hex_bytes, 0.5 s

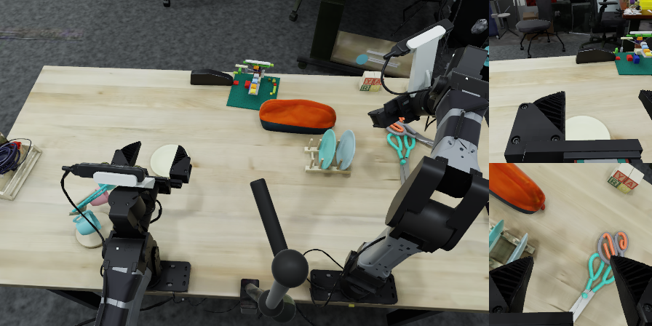R 367 650 579, -18 75 64, 87 -18 46, 93. L -213 686 472, 9 3 100, 99 4 -9, 93. Camera 869, 0 85 53, 100 0 0

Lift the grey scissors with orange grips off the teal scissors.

578B5AA579E981F7CB000800800800800800800000
